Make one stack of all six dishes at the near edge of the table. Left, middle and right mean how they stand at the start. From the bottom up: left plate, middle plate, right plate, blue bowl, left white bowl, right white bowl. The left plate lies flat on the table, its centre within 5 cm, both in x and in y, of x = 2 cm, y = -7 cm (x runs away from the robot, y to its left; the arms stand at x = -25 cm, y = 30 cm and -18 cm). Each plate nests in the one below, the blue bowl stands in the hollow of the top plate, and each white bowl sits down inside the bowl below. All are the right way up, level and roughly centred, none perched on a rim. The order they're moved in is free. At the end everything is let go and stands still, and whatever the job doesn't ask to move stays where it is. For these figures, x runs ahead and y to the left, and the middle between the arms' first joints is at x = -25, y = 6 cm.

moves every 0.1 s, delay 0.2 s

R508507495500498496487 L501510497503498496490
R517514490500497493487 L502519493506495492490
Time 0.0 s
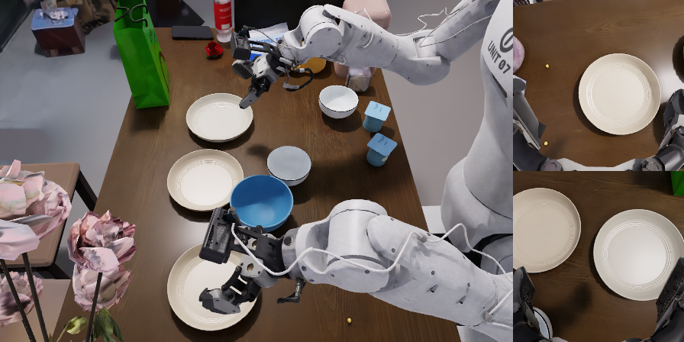C552 R483658434421560490487499599121e606647453 L478648314419557515518501598120e600642292

R522518485500495491475 L502527489509493489479
R525520484499494489482 L502529489510493488484
R526520484499495489473 L502531488510492487477
R526520484500495489482 L502530488510492487484
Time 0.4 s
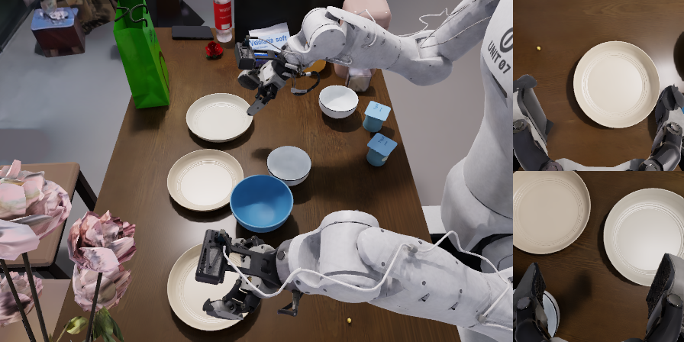C552 R488663431427567487483501599102e607647453 L478655312424564515513492599106e599642293

R526521483500494489473 L502530488510493487477
R525521484499495489482e503497509 L502530488510493487484
R526521484499495489473e502496512 L502530488509492487477
R524520487500495490482 L502528489509493488484
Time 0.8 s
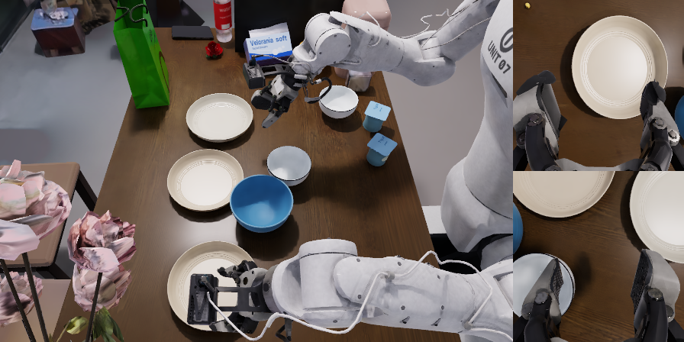C552 R500672423442579480475506597065e609647454 L480670307438576518498475597074e595642295

R515512491500497494490 L501518493506496493491e494496494
R512510493500497495485 L501515493505496494485e495496492
R512510493500497494486e497494513 L502517493505496493486
R512510493500498495492e496493516 L502517493505496493491
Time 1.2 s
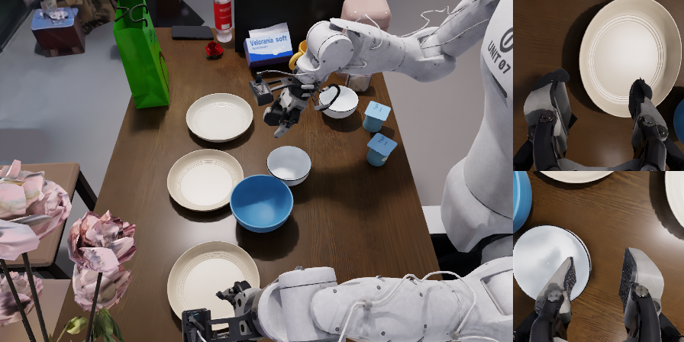C552 R508678419452585477471510595041e609646456 L481679304447582522485465593053e591640295

R507507497501498497500 L501512494504496495500
R504504498 L500509495503497496489
L500508497503498496489
Re496492515 L501507497503498496493e496496492
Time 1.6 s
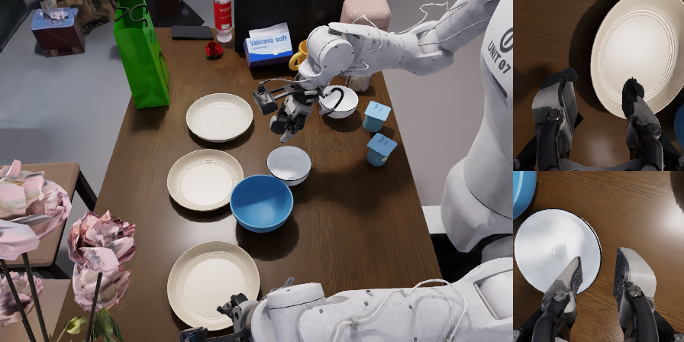C552 R512681416458587475469512594031e609645460 L481685301453585525478461590039e589638294

Re495490518 L501507497502498497500e497496491
R499500502 L500507495501498497500
L500507497502498497500
L500504497
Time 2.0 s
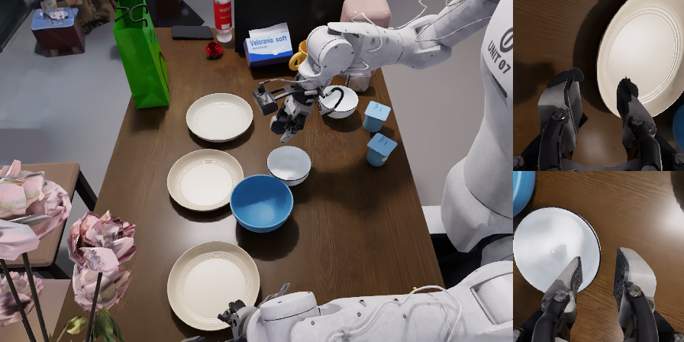C552 R512682416459588475468512594031e608643464 L482688301457586527473459587031e587637292

Re496491514 L500502498
Re496492513
R500500502
hold
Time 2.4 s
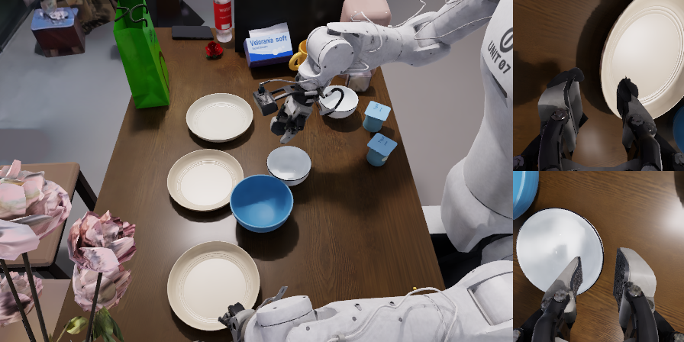C552 R512682416459588475468512594031e607642465 L482690300458587527471459586031e586637292

hold
R501508499 L499506502
R500515498 L499512505
R502520498 L499518510
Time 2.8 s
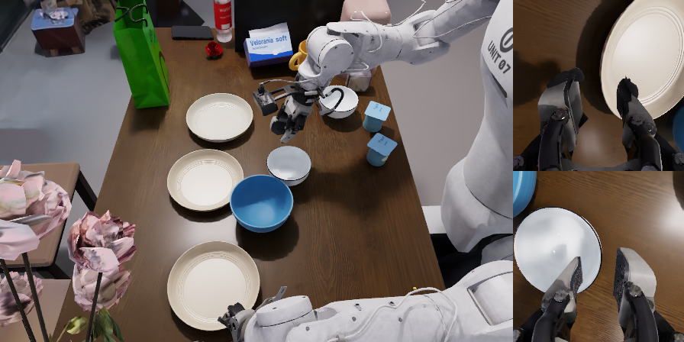C552 R512682416459587475468512594031e607641466 L482690300458587527471459586031e586637293

R503520497e501498503 L499521513
R502520497e500498504 L499519512
R502520499 L499517510
R501511499500500500469 L499509506500501499469
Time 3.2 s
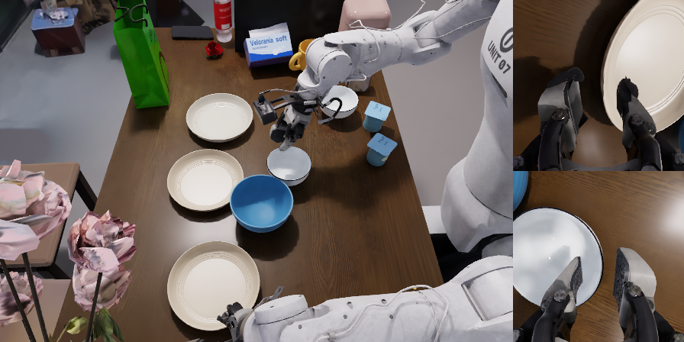C552 R512689415458587475468512594031e608641466 L481697303458586527471459586031e585637294

R501504499500500500469 L501503504500501499470
R501501499500500500483 L500500502500500500483
R501501500
hold
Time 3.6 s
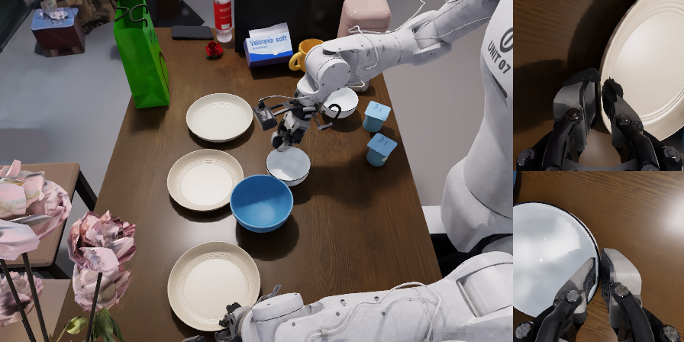C552 R512693415458587475469512594004e608641466 L480700305458587527471459586003e585636296

hold
R501493500 L501488501
R501486500 L501475500
R499483500 L497465500
R497484501 L497466498
